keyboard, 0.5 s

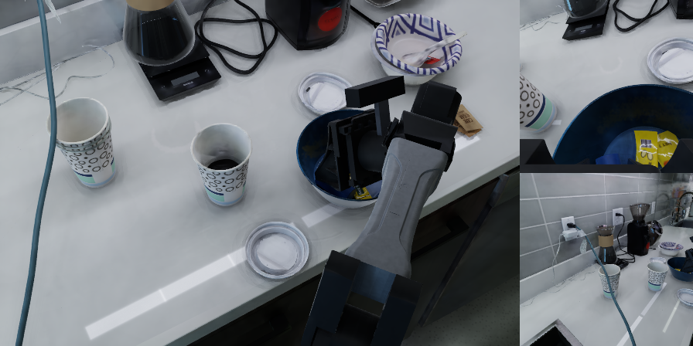R 110 776 549, -61 57 55, 78 29 55, 42. Camera 813, 0 82 58, 100 0 0

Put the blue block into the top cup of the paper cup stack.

> x6
